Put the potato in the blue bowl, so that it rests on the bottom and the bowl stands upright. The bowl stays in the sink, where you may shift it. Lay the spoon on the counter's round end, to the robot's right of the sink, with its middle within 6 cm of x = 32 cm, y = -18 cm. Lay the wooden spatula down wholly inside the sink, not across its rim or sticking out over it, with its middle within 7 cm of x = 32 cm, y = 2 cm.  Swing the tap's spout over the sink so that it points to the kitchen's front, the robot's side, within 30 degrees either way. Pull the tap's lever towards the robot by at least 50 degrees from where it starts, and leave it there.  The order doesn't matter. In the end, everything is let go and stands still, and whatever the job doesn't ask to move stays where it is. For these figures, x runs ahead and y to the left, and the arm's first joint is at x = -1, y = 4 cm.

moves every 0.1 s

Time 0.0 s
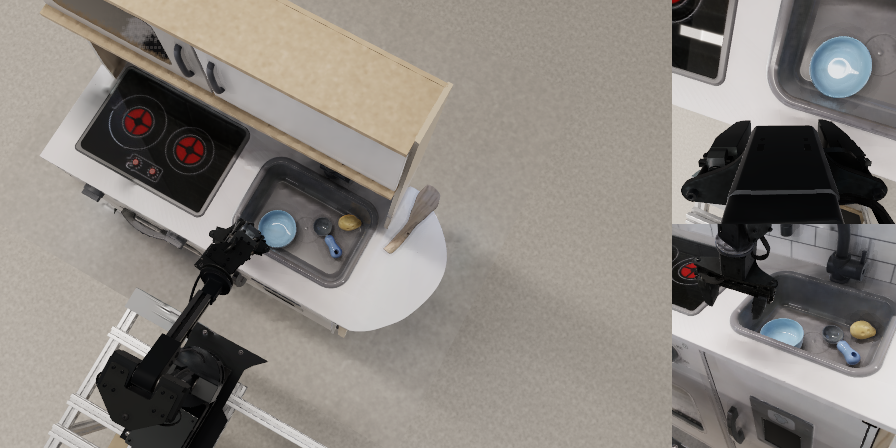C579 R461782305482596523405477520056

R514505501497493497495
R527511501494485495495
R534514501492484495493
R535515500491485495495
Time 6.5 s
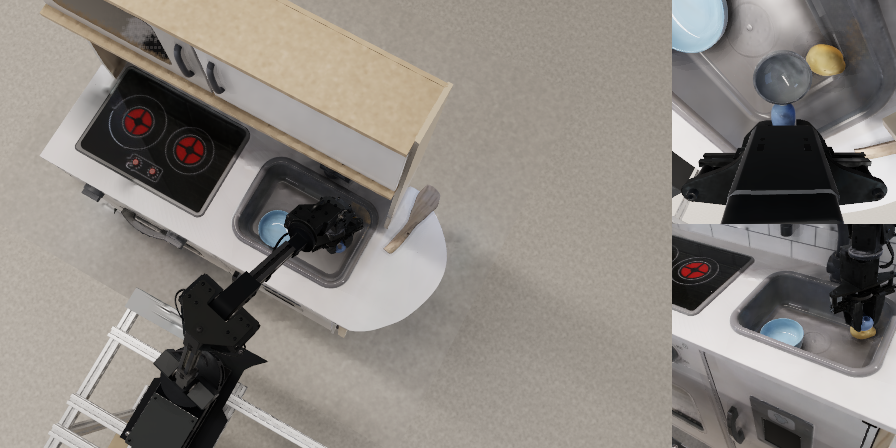C579 R504793303505599486411498455021

R530500470500511500490
R530501470500510500490
R529502471500510500490
R529502470500510500490
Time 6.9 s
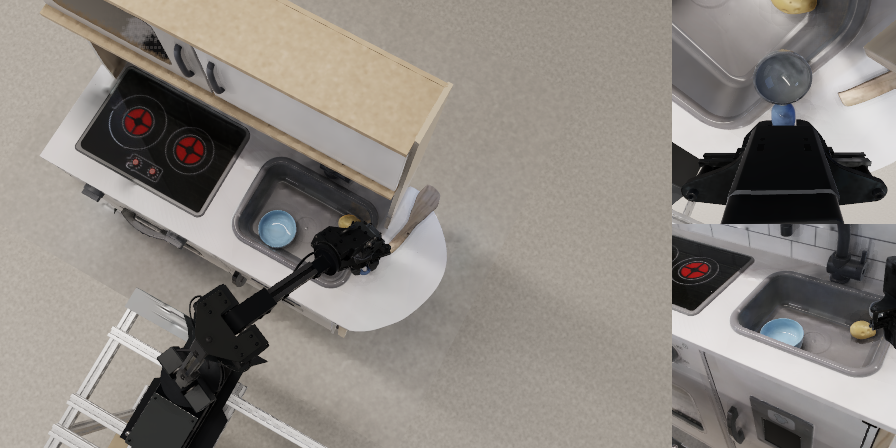C579 R515792293505599487406500466021

R529502469499510500490
R528503470499510500490
R526507471499509500490
R525510471499509500490
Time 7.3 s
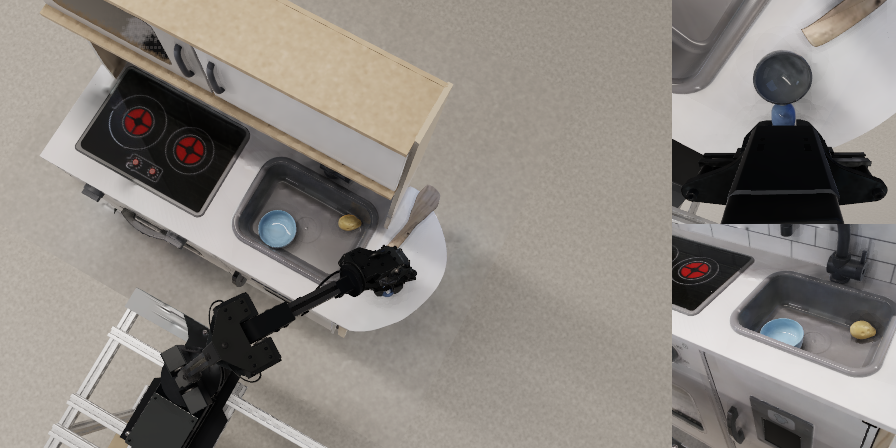C579 R526793284503599487403500477021

R516509479500506501490
R506513488
R500517494
R499513496499501500519
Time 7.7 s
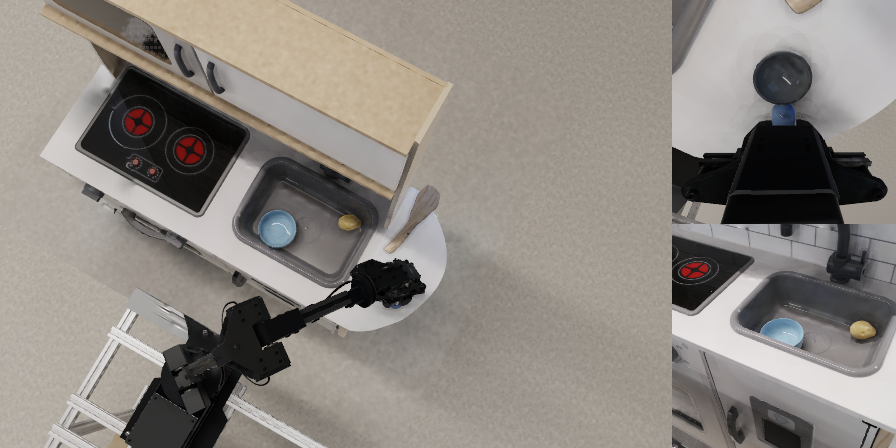C579 R528796281502599487402500480021

R499507496499501501519
R500503497499501500515
R500503497
R500502497
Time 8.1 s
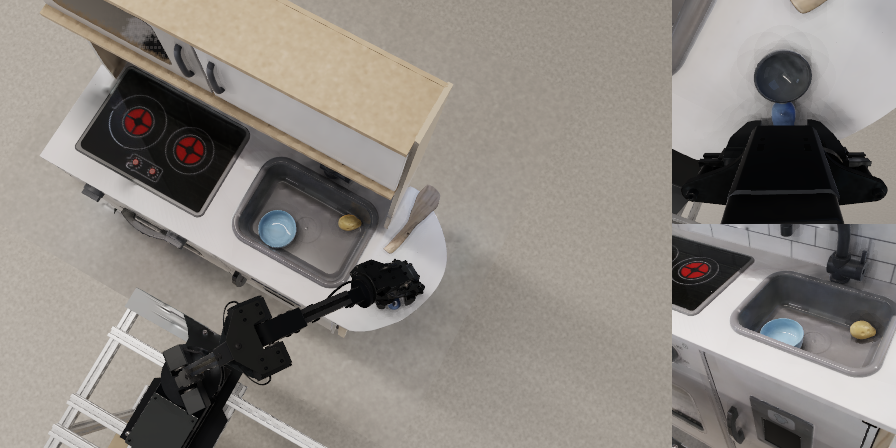C579 R528797280502599486402499480039

R501502497
R501502498
R496484504
R493465510
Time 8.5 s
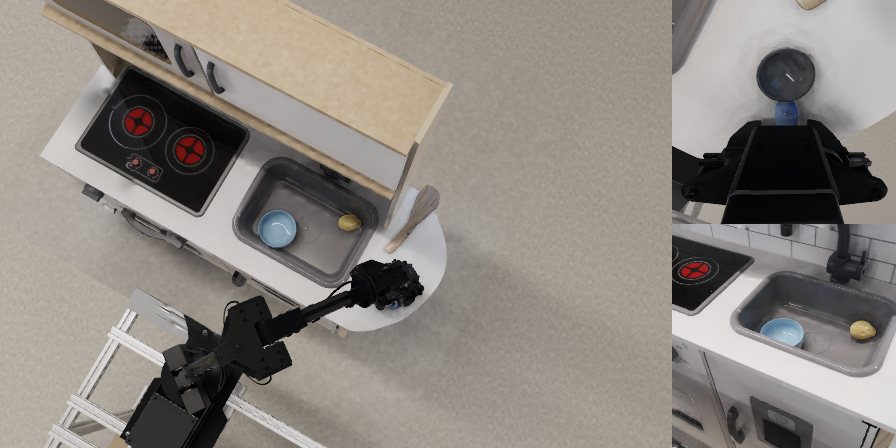C579 R527796280499599484402496480039

R496474509
R500486509502499498500
R499496504
R500498502
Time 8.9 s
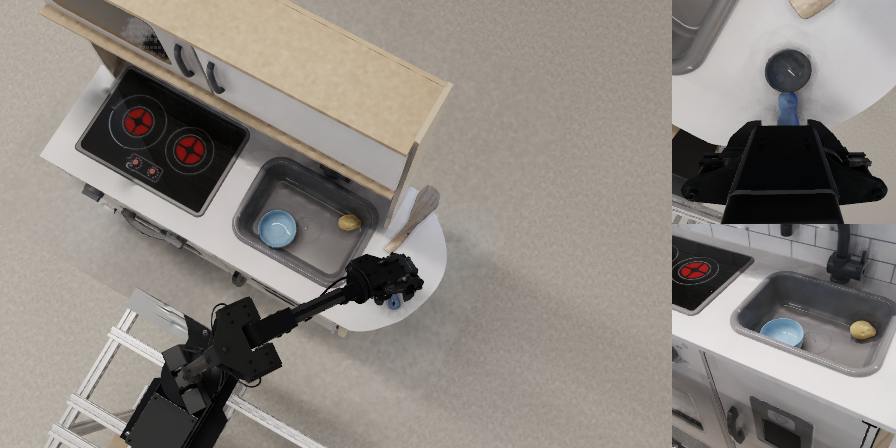C579 R527790282502599485402499480039

R500498502
R499497502
R500498502
hold
hold
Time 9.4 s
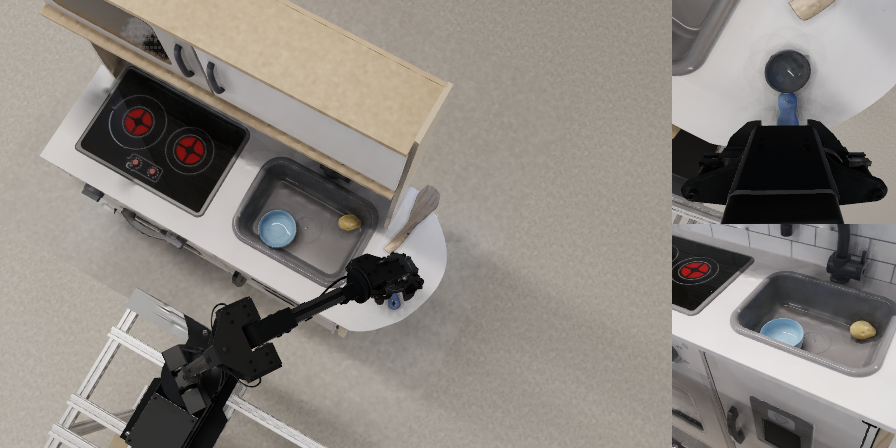C579 R527790282502599485402499480039

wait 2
R494498511501507497506
R488496522503513494506
R483497530504513494508
R482496531504514494505
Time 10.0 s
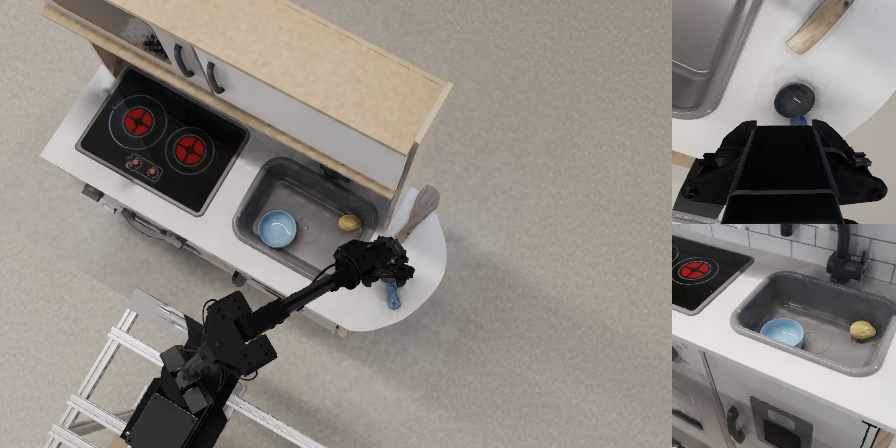C579 R523789288504599487400504497046

R483497529503514494506
R484499529503513493500
R484501529504513493505
R483502528503513493500
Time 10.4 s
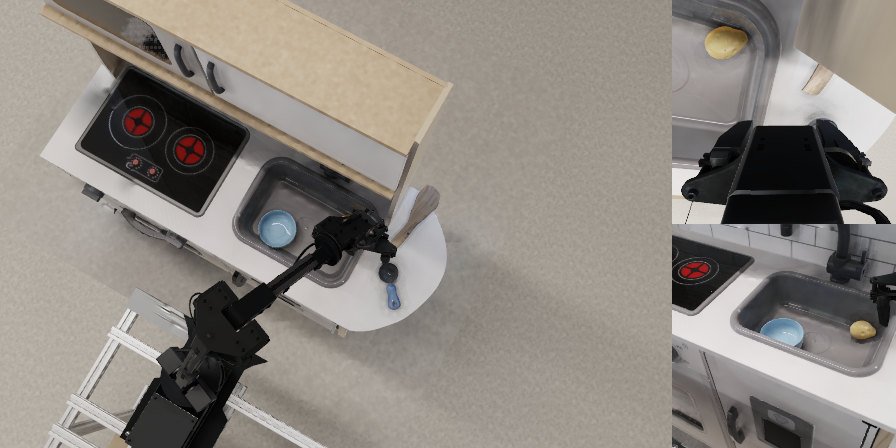C579 R517788302511599491404513525054

R483504528503513493500
R484506529503512494500
R484509527503511494500
R486510524502510494500
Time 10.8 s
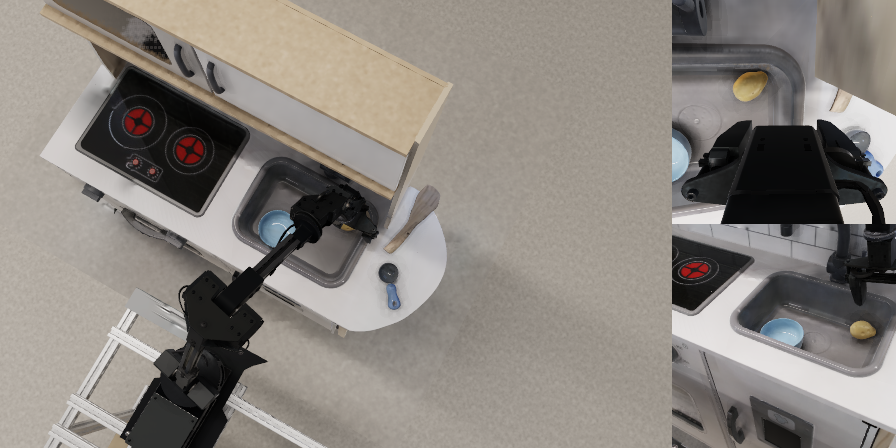C579 R512789312520598493413520545054

R489510518501507496500
R494511513501503498500
R498512509501502499500
R500512506
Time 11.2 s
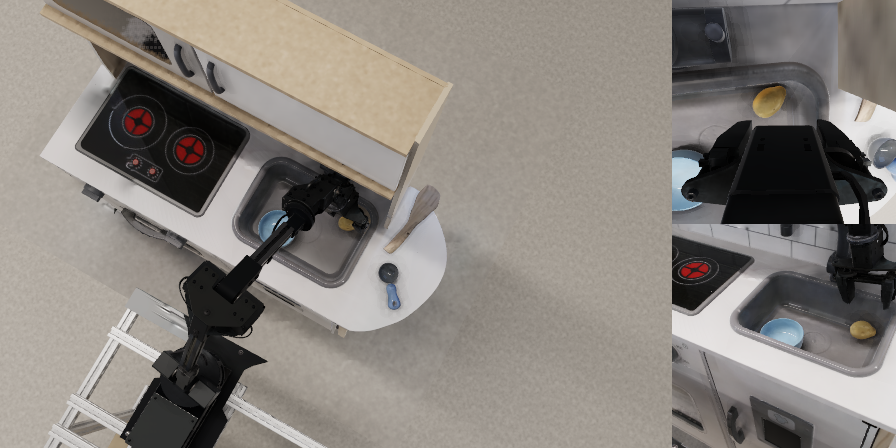C579 R509793317521598494417521551054

R500511504499501499500
R500509504
R500508505500501498500
R500508504
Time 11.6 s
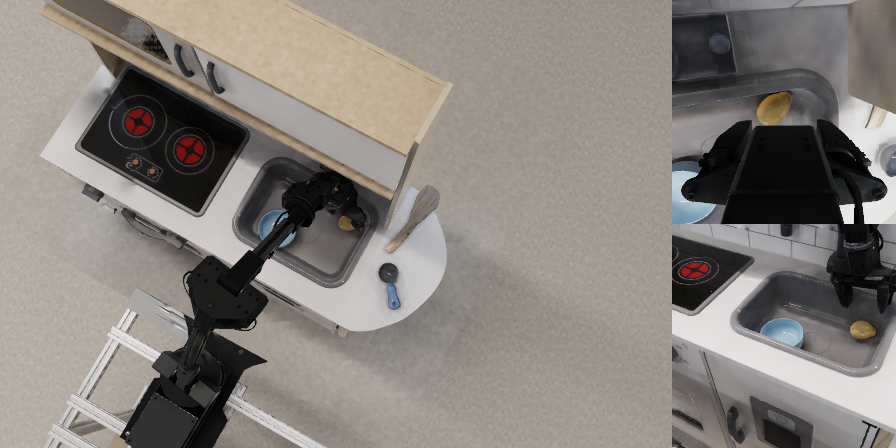C579 R509796318522597493418523553054

R500508504
R500507503501500499500
R500504502
hold
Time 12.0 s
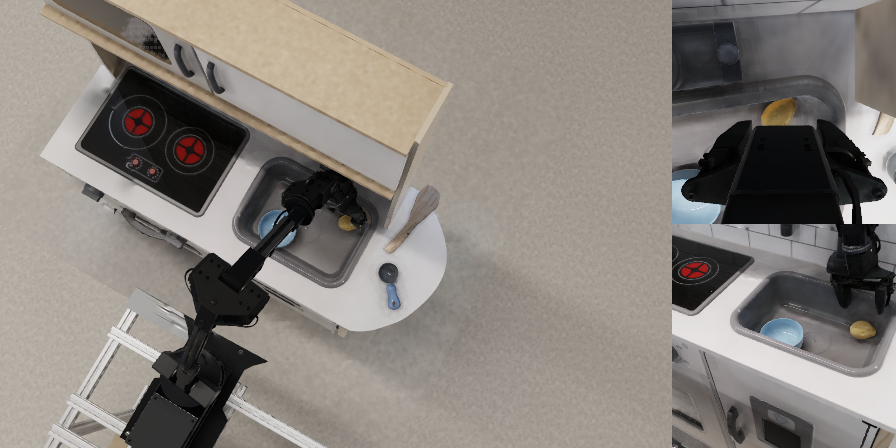C579 R509797319523597494418523553054

R500502500
hold
hold
hold
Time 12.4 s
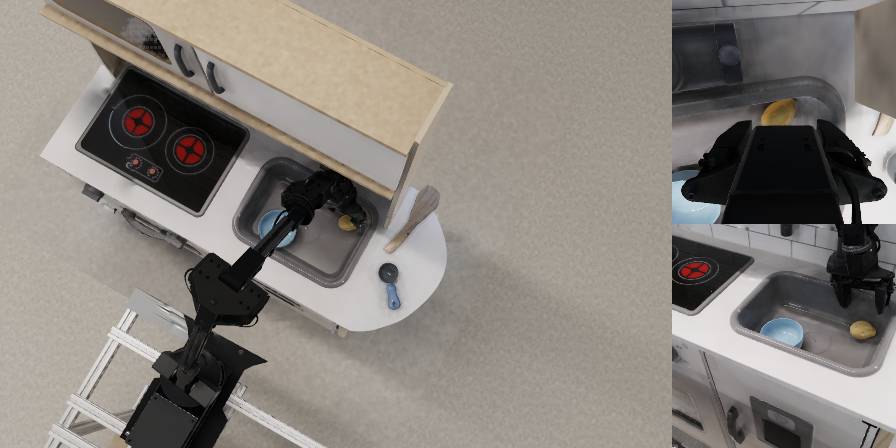C579 R509797320523597494418523553054

hold
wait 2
R501511497
R502521494
R500525493
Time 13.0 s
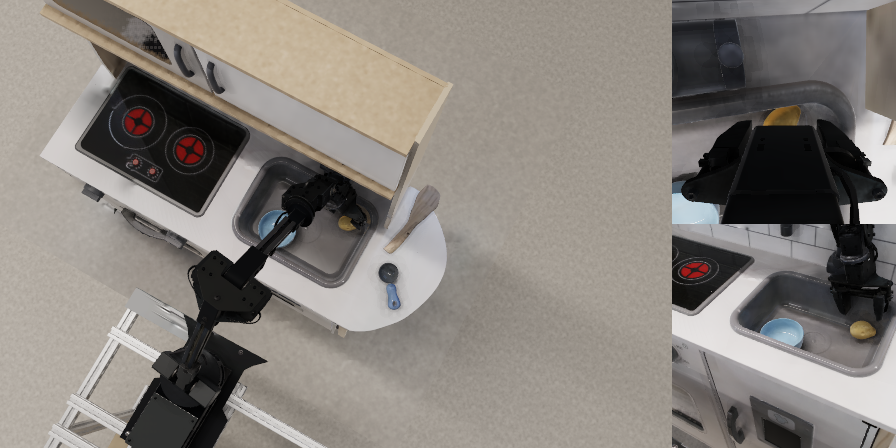C579 R509802320524597495418523552054

R499523495
R501518496
R500516496
R501509497499501501493
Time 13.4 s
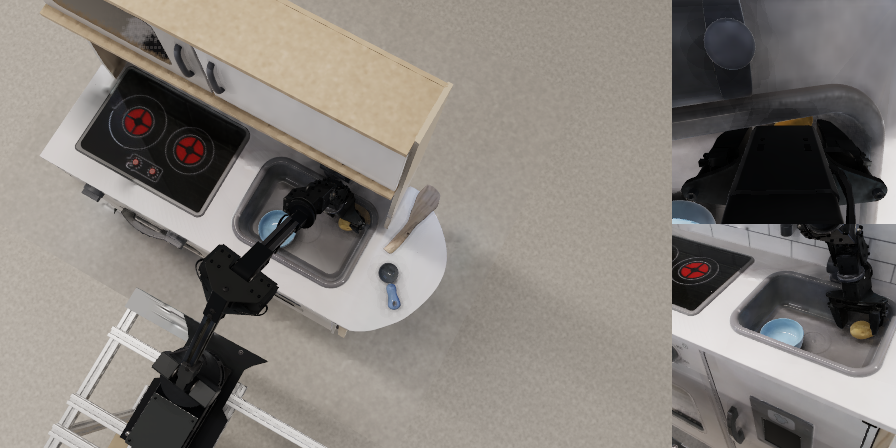C579 R509809320524597495418523552053

R501504497499501501493
R502501497499501500486
R502500497500501500486
R502500498500501500486
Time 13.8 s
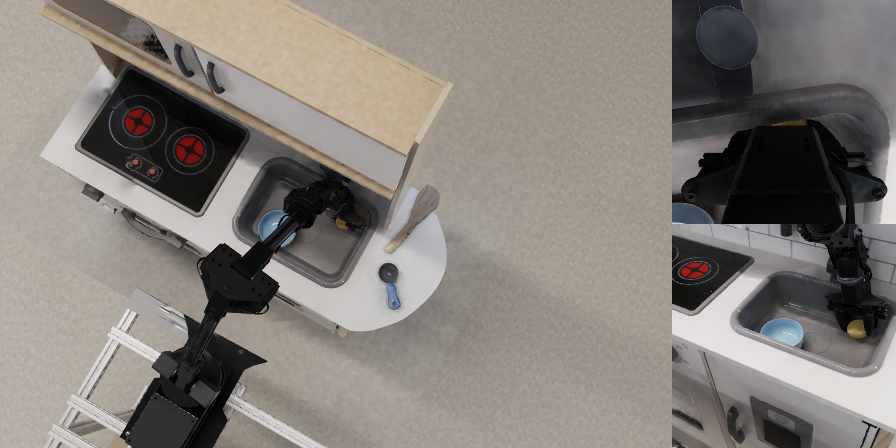C579 R509809319524597494418523552037

R502500498500501500486
R501500498500501500486
R501500499500501500486
R501500498500501500486
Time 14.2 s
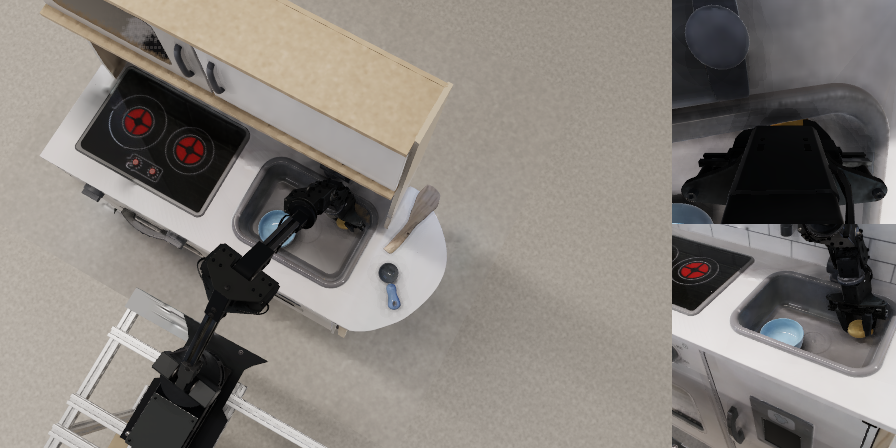C579 R509809319524597494418523552032

R500500499500500500493
R500500499500500500493
R498488499500500500493
R495476500
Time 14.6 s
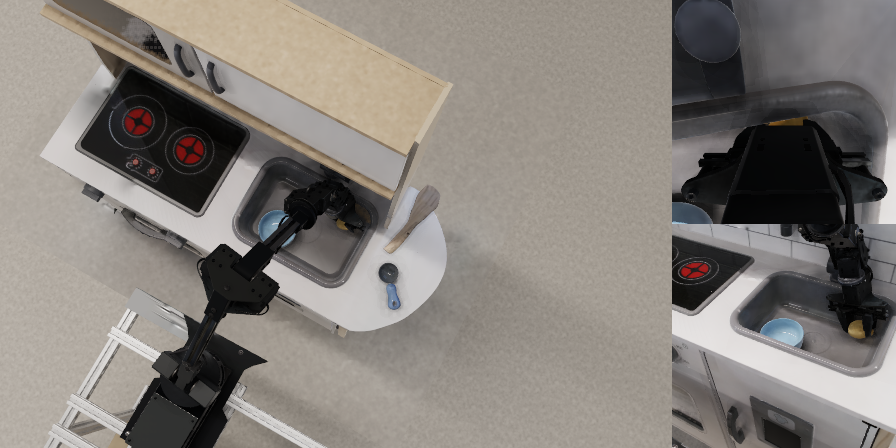C579 R509808318524597493418524553031

R490469500
R485463502
R488476502
R493491505
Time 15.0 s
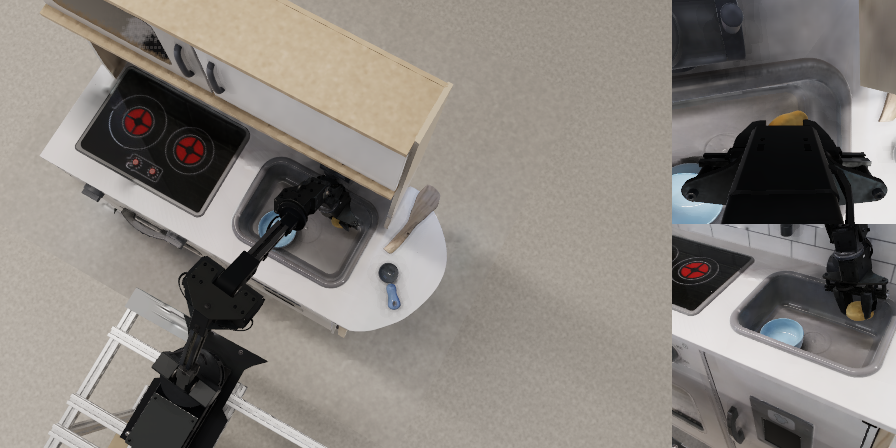C579 R507798317525597494420524555031

R495498503
R495499502
R496499503
R496500503
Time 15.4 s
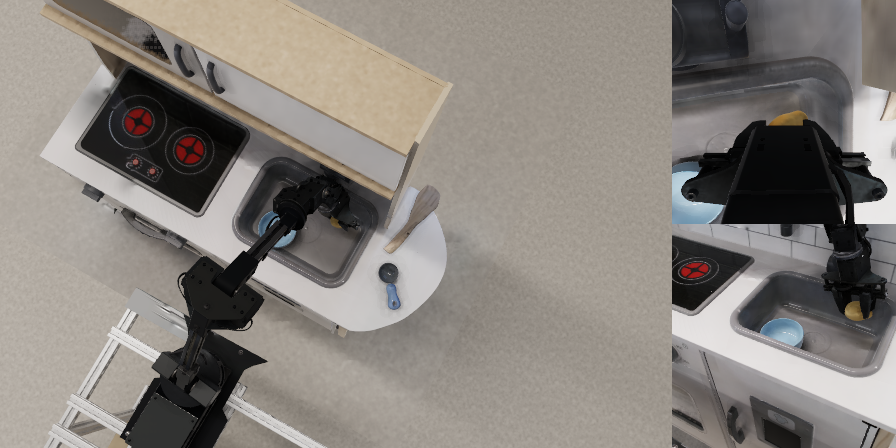C579 R506798317525597494419524554031

R497500502
R499499502
hold
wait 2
R485499498501500503490
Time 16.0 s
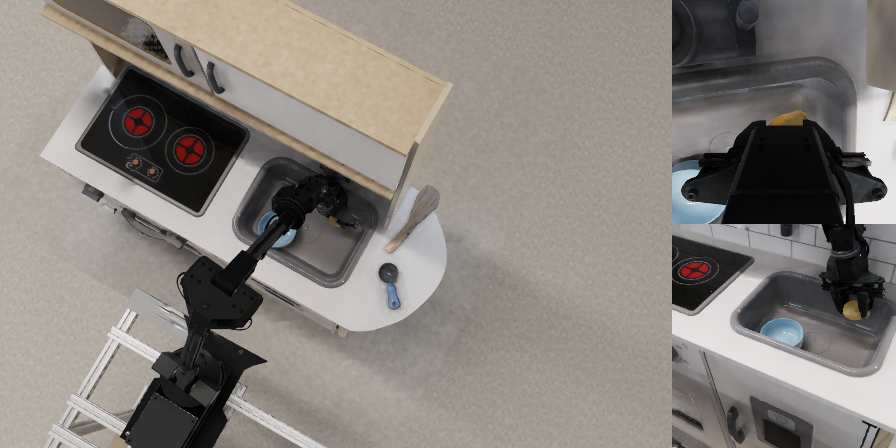C579 R504798318523597494419523554031

R469498496503500505490
R468496498504499504490
R469495499505499504490
R466496498505500505490
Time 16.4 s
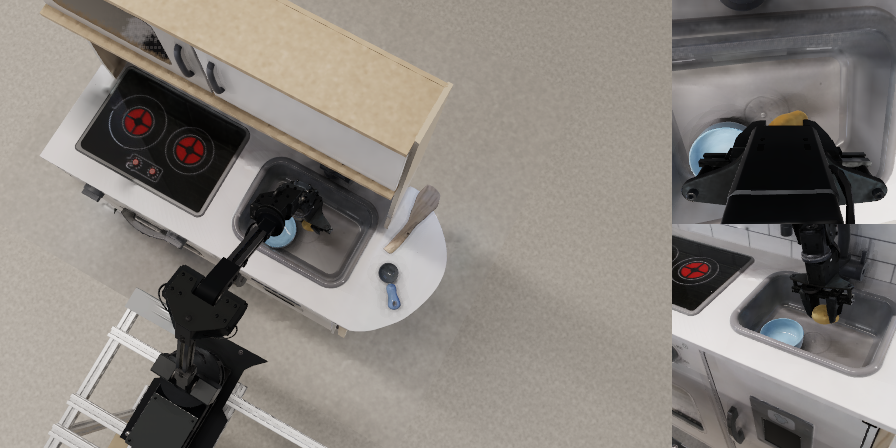C579 R493798316516599496417515553031

R470496497504500504490
R469500499505500504490
R466505498505501505490
R477504498503500503490
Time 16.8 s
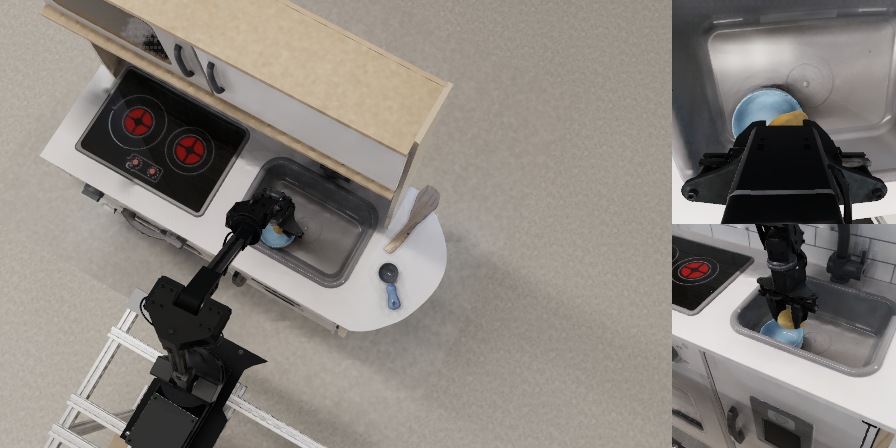C579 R479799314508600502415506553031

R489510500
R495520501
R497522499
R498520497
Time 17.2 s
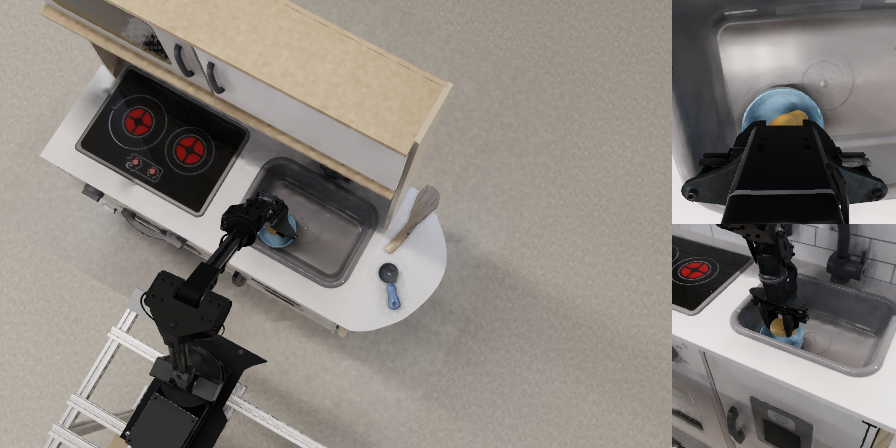C579 R476804315508600505415504552031

R500512499500502500514
R500505499500501500512
R501501499500501500507
hold
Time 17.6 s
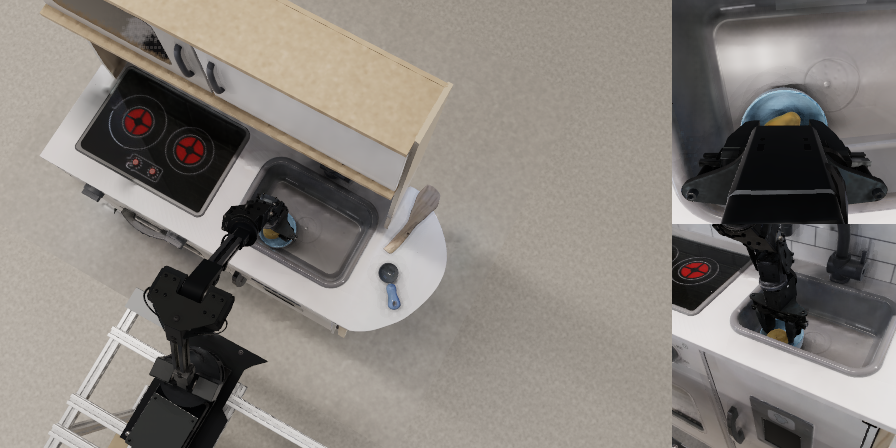C579 R476806315508600505415504553042

hold
hold
R502486499
R503469500501501499500
R513461499506500497500
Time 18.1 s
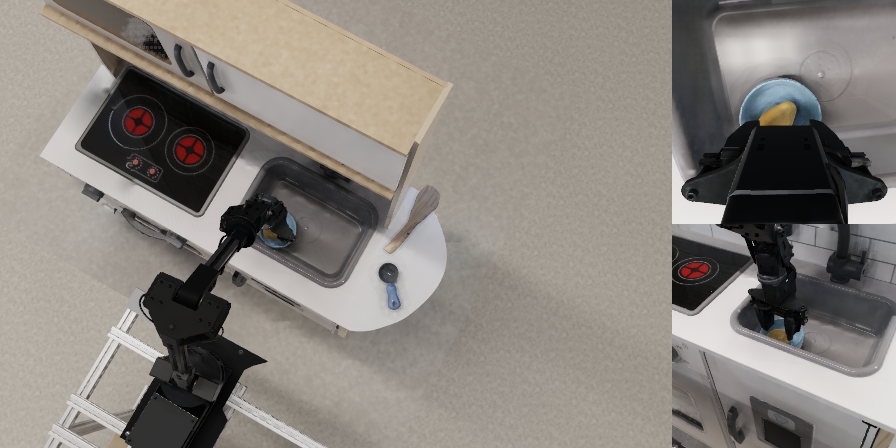C579 R476801314508600504415505553042

R523458499511500495500
R518474498508501497500
R509490498503502499500
R503497500
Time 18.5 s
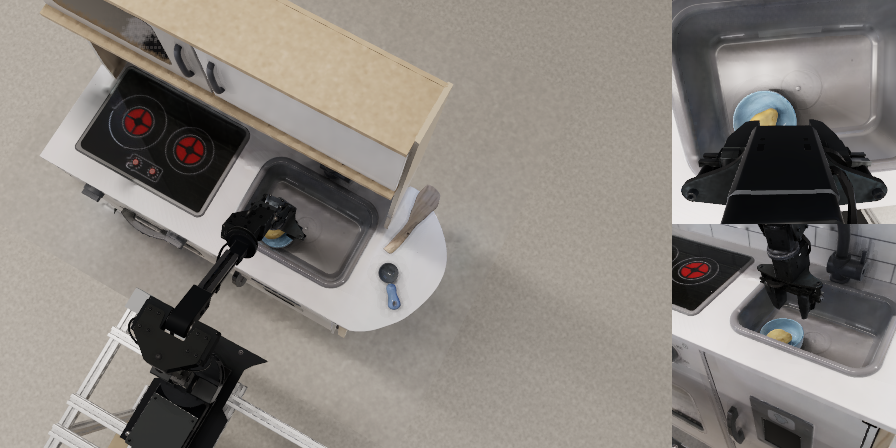C579 R481792313512598513416503554042

hold
hold
R515496496503500499500
R530493492506500497500
R534494491507503496500
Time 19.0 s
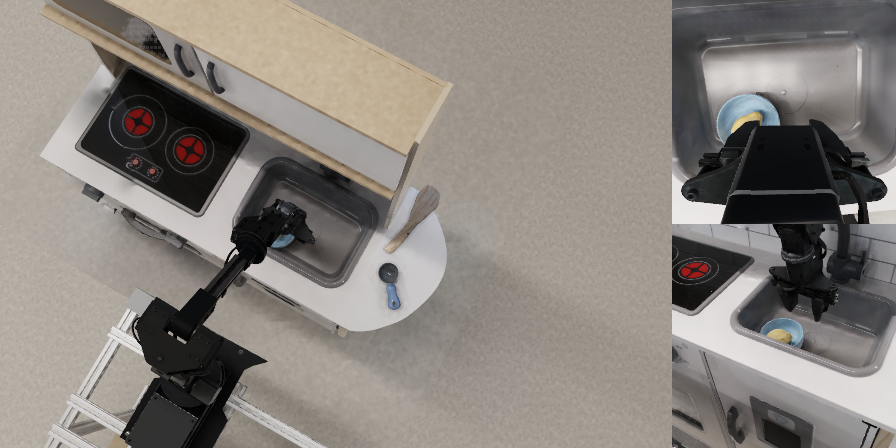C579 R487791311513598516415503553042

R535492491507503496500
R537492490507502496500
R535492491508503496500
R536491491508503496493
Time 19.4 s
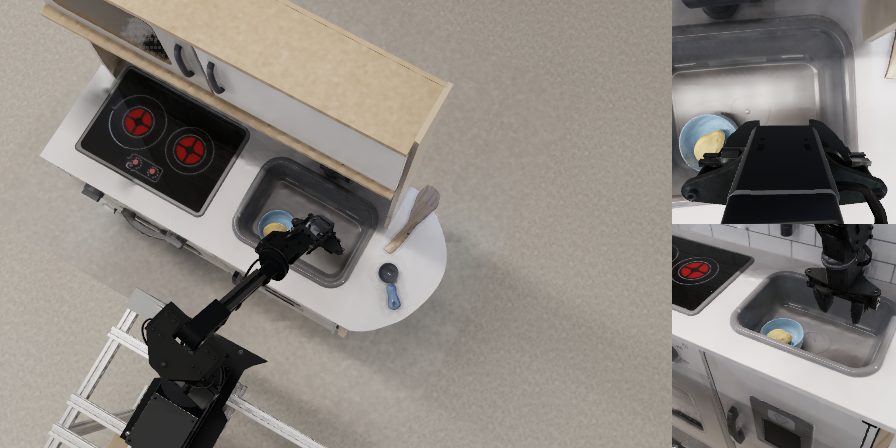C579 R500789308517595525415501553041

R538491491508503496493
R535492491507503496500
R536494490506503496500
R534496491506502496500
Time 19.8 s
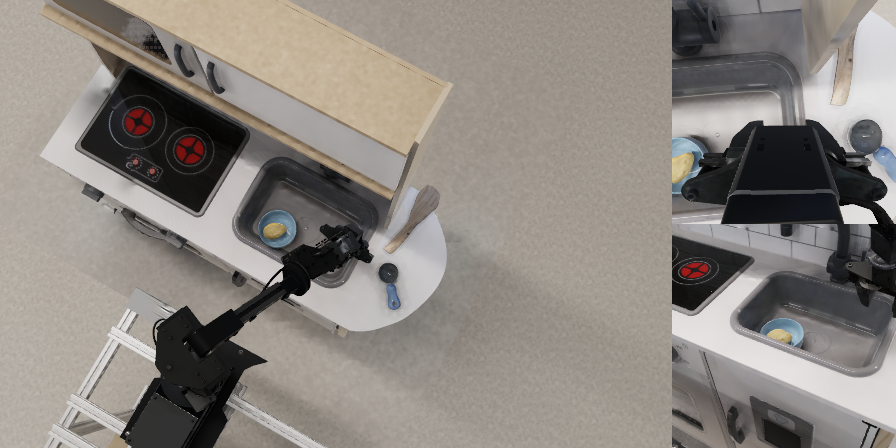C579 R511784306522592534416500554036

R531498491505502497500
R521499493503502498500
R517502495
R516505498
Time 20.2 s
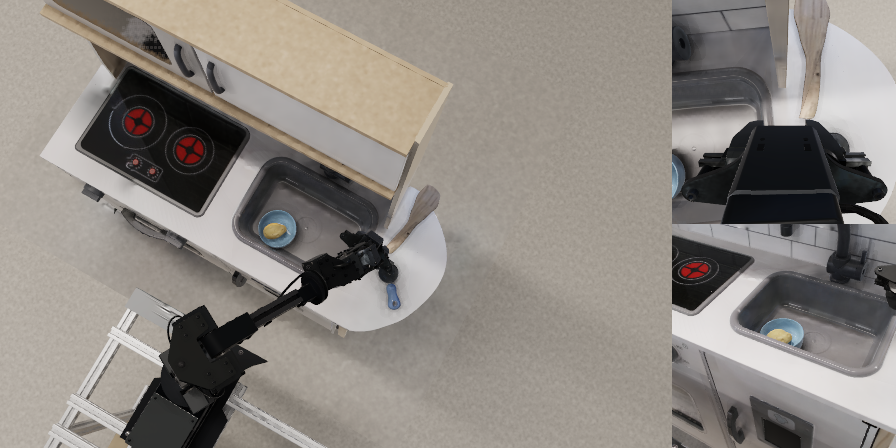C579 R521784304525589538416500555036

R514506498
R511505497
R510503497
R509503498
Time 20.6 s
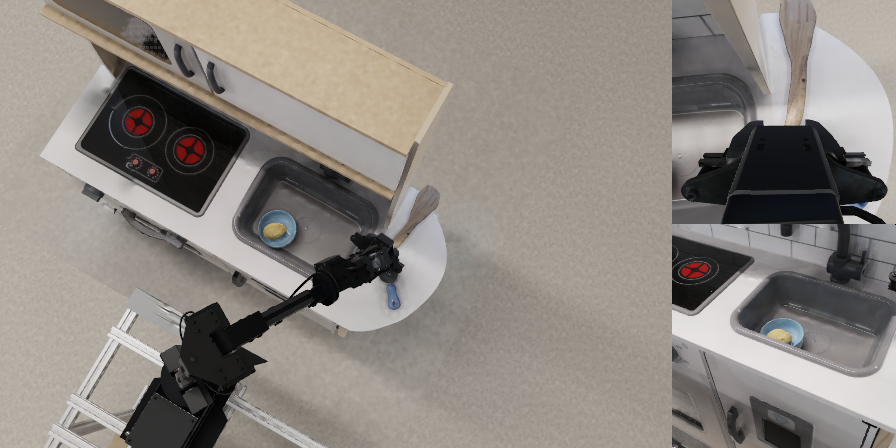C579 R525786303525589538417500555036

R509503499
R509503499
R508502499
R505501499
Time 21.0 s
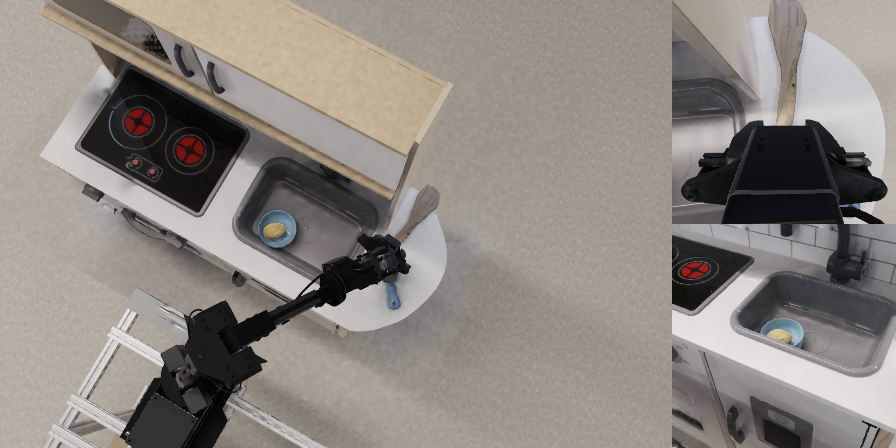C579 R527786303526589538417501555036

R503500499
R502500500
R502500500
hold
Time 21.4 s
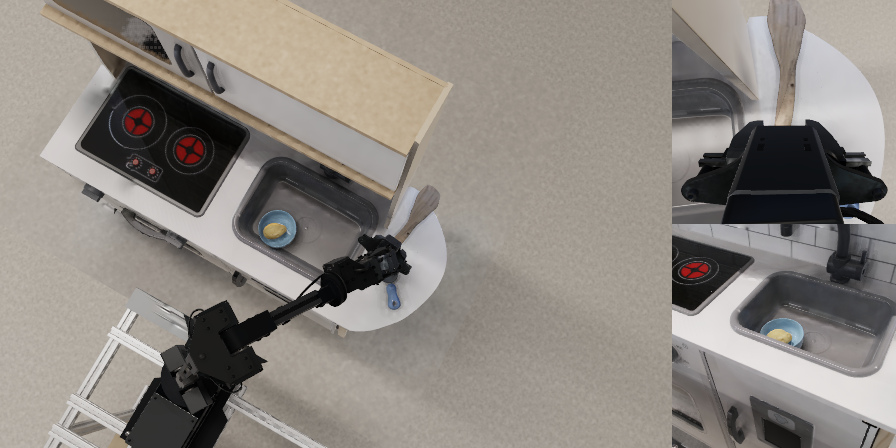C579 R528787303526589538417501555036

hold
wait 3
R504511506
R508521511
R505526511
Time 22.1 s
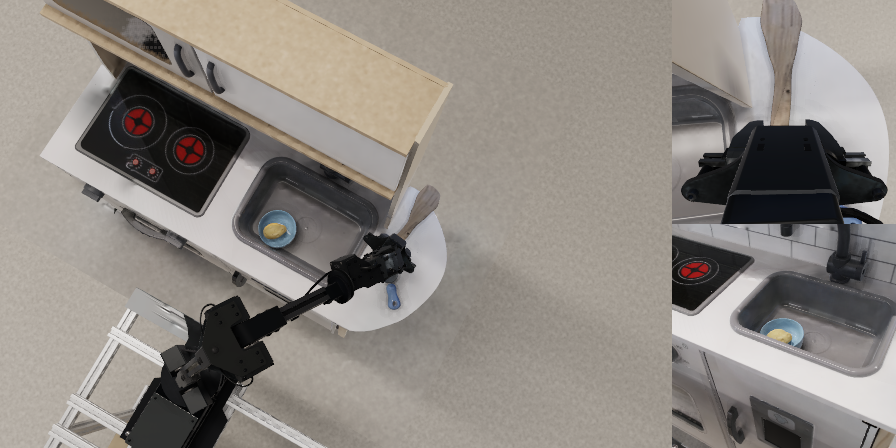C579 R530792304526589538417500556036

R503523508
R501512506501500500464
R499504504501499500465
R497502503500499500480
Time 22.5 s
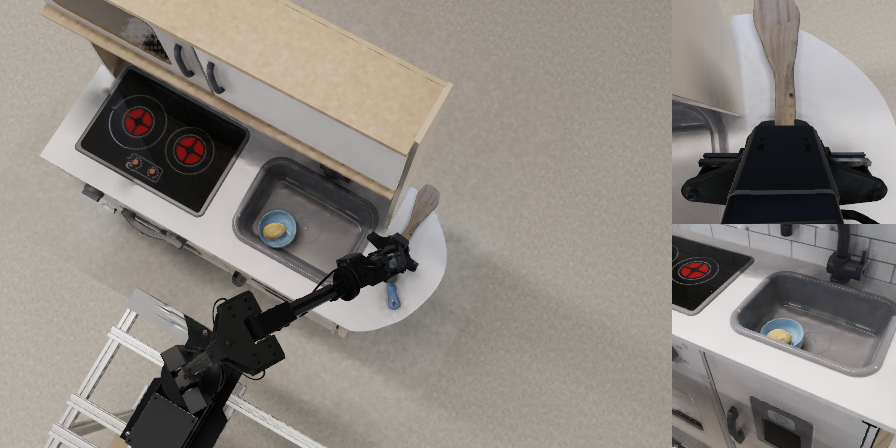C579 R532795305526588539417500556018

R497501502499499500483
R498501502499499500483
R497502503500499500483
R496491499
R496479496
R495472491
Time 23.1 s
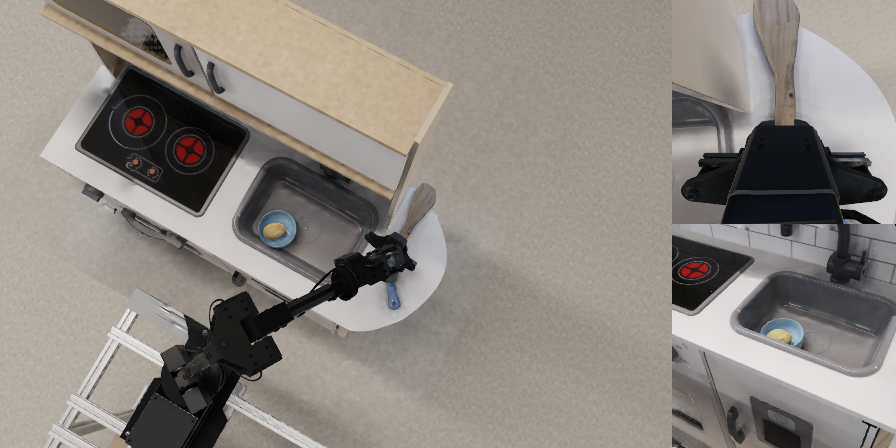C579 R530792305525589539416500555018

R495466488
R498478491
R501490495
R501498496
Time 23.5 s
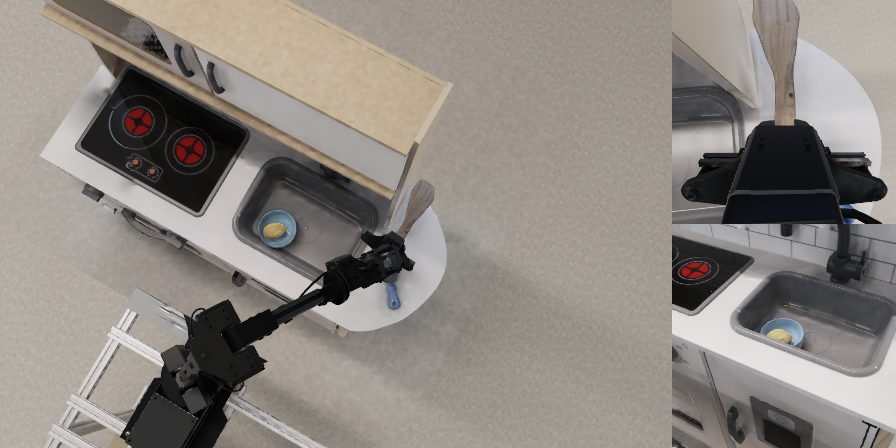C579 R529785304526588540416501554018

R500499496
R501499497
R501500496
R501499497
R500499498
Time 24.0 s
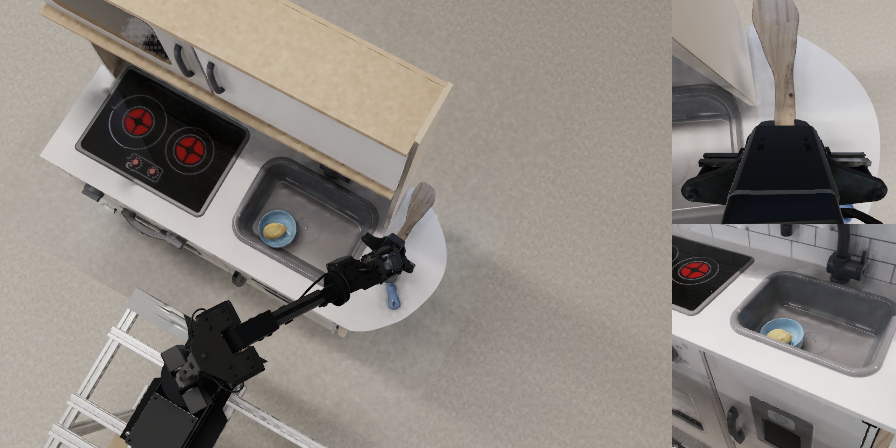C579 R529786303526588539416500555018

hold
hold
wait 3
R493500487500502500490
R486501473500505500490
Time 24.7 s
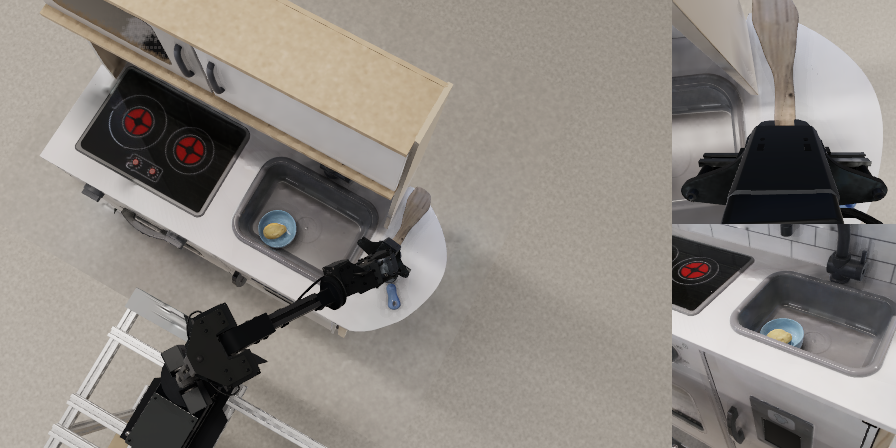C579 R526786300525589538418499557018

R484499467500506500490
R485497468500504499490
R484498468500503499490
R484499468500503499490
